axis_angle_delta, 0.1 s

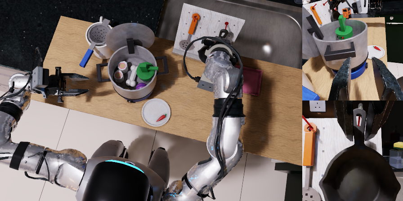R 457 -140 175, 77 -1 -64, 1 -100 3, 17. L 226 187 157, 30 -95 -1, -95 -30 -7, 29. Camera 66 -52 848, 24 7 -97, 29 -96 0

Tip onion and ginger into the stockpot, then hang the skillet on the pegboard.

right position: 0.0 -0.4 -0.1; rotation: -0.78 -0.01 -0.62 1.1; gripper: 0.0
left position: 0.0 0.0 0.0; rotation: -0.57 0.40 -0.72 0.1; gripper: 2.9
